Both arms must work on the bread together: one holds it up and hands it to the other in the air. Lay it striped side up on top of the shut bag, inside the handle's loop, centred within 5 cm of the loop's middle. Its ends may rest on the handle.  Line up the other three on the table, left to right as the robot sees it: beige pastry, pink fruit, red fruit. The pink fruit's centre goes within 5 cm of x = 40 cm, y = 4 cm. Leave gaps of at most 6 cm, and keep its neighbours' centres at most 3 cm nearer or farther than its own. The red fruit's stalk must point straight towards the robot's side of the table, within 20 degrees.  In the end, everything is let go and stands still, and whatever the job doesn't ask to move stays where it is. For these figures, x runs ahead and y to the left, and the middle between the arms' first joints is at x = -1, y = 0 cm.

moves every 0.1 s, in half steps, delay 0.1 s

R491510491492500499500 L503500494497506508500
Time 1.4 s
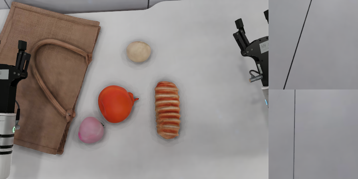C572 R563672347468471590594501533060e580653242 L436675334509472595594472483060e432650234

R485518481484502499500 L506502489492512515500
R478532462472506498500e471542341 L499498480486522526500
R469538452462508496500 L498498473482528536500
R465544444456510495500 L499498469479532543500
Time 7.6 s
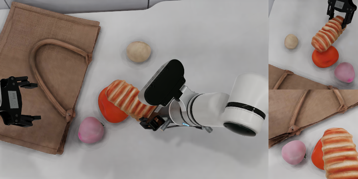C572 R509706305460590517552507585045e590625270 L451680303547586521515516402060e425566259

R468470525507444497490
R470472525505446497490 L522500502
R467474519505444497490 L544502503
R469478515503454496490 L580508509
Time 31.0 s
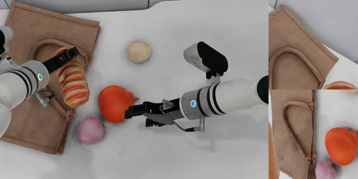C572 R502705300437578500577563490059e593628266 L460694335514581557585460535049e447579269

R466536521512490463500 L467544541497502554490
R469536519512490463500 L467554539497504554490
R471534514509490467500 L475574526495504542490
R473530514509492471500 L481588517496502528490
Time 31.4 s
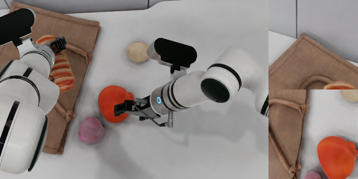C572 R497712305459591504591541498059e576623275 L450703346484581557593493535049e470591269

R478526509506496477500 L486586500494500513490
R481522507505496481500 L498578489495500503490
R487518506505496485500 L497552493
R491514503502496488500 L501538492
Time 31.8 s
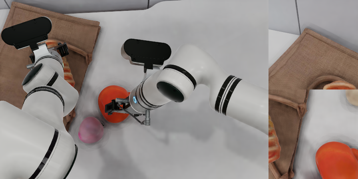C572 R494717307472596506596528502059e562621276 L448717346479581555594500535049e473607267

R496508501501498494500 L501518496
R496504499 L501506496e491500503
hold
hold
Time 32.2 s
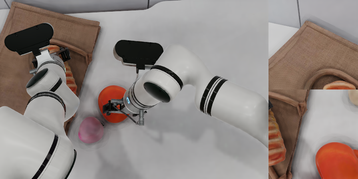C572 R493718307475597506597525503059e557620276 L448719346479581555594500535049e472610267

hold
hold
hold
hold
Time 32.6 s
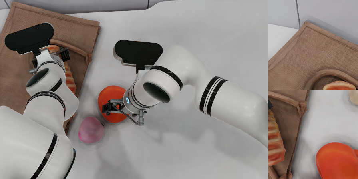C572 R493718307475597506597525503059e557620276 L448719346479581555594500535049e472610267

hold
hold
R498504500 L500502500
R496510501 L500504500
